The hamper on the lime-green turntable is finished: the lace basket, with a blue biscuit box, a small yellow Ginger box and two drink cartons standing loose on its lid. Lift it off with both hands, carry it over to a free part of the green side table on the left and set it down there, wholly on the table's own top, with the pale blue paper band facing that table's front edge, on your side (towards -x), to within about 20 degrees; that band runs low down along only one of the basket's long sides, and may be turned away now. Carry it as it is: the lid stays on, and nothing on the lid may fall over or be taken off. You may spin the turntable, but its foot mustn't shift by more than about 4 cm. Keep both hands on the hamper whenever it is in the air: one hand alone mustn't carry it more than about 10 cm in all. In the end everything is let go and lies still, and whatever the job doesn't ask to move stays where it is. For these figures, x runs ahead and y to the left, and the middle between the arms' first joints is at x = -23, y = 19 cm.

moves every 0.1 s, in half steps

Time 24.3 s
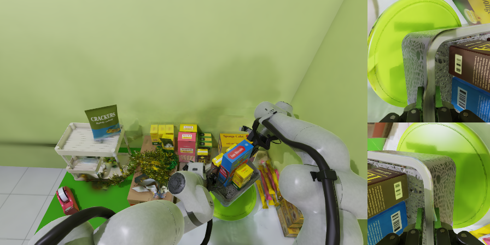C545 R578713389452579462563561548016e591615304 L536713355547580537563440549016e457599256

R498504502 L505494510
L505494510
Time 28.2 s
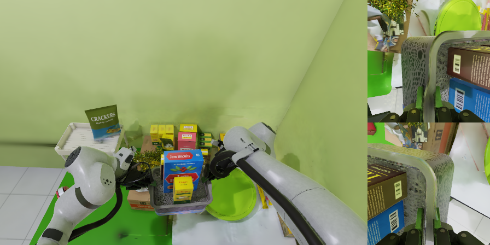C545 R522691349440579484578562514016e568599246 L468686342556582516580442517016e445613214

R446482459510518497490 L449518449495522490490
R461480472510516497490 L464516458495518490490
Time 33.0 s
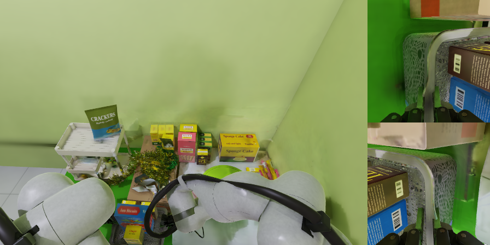C545 R476750324439579502579561498015e559606286 L421749327560580502580440499014e438602279

R512516503 L519514481494504498490
R512516503 L517514481494504498490
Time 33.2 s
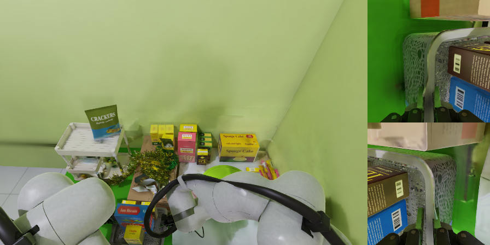C545 R476750324439579502579561498015e559606286 L421749327560580501580440498014e438602279

R512516501 L517514481494504498490
R512516501 L517514481494504498490
R512516501 L517514481494504498490
R512516501 L517514481494504498490
R512516501 L517514481494504498490
R512516501 L517514481494504498490
R512516501 L517514481494502498490
R510514501498500496527 L513510485496502498528
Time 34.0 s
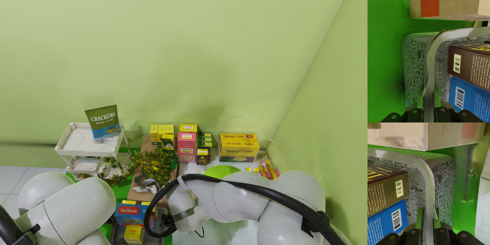C545 R476750324439579502579561498015e559606287 L421749327560580501580440498014e438602280

R510512501498500496527 L511508489498502500528
R510512501498500498527 L511508489498502500528
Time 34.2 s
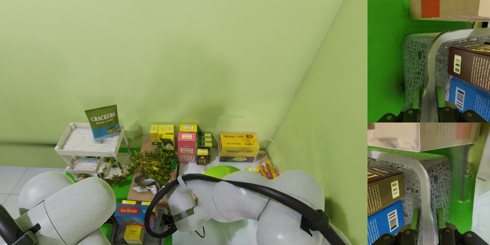C545 R477751324440580502580560498030e559606287 L421749327560580502580440499027e438602280

R502506500498500500517 L511508487498504500519
R506484500500500502507 L499494484496504500510
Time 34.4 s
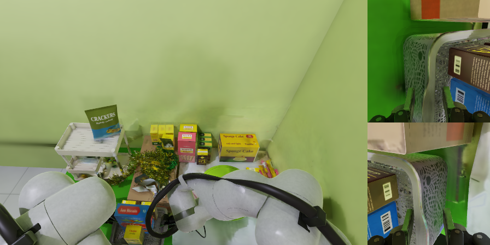C545 R478752324441581502580559498043e559607288 L421749327560580502580440499041e438602280

R512464499 L489480483
R528442497500500500500 L475458483
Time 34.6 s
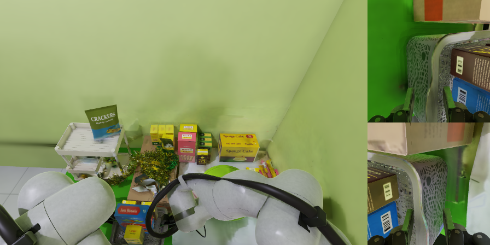C545 R479752325441581502581559498043e559606287 L419749328559581502581441498042e438602279

R544420496 L469438480496504500500
R552388495499504490500 L469406484496506508500
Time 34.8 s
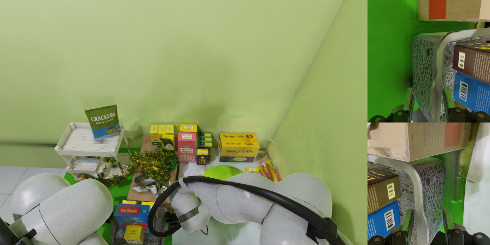C545 R481748326441581501581559498043e560604281 L415745328557582500582443498041e437601276

R557364489499506478500 L472382491497506518500
R557346485500508468540e507490184 L476362497501506526540
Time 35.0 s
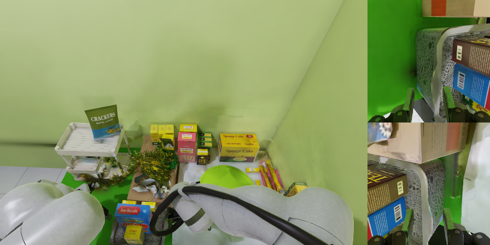C545 R484741328444583500583556499044e561601268 L410738328553585497585447497043e436600266

R561338479500512460540e507518180 L480350503504506530540
R563356477500514460540 L484366499505506528540
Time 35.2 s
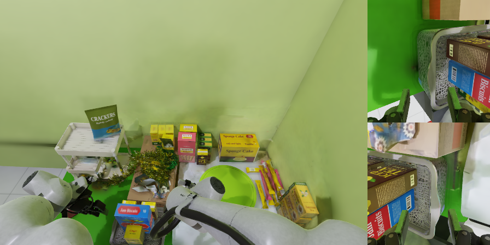C545 R486730328450587500587550499060e561600251 L408728330547588498588453495057e436600253

R563382477500516464536 L486390491503506526537
R553428475499514474526 L497434482499504520528
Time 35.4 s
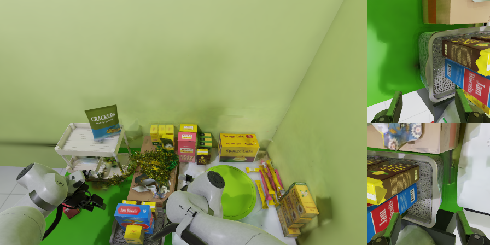C545 R489720328456590502590544498079e562602237 L406719332542591500591458493075e437601244

R541466478497512482517 L503470476495504514520
R531492480495508488507 L507494472494502508511
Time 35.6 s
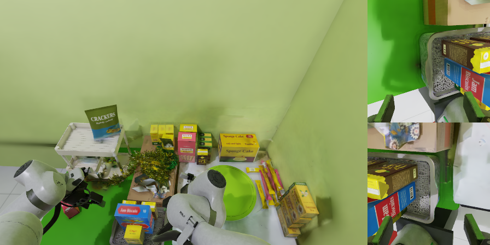C545 R491717328459591504591541497091e562604230 L406716332540592501592460493090e437602241

R523502481495506490500 L507504472492502506500
R517504483492506492500 L508508470492502506500
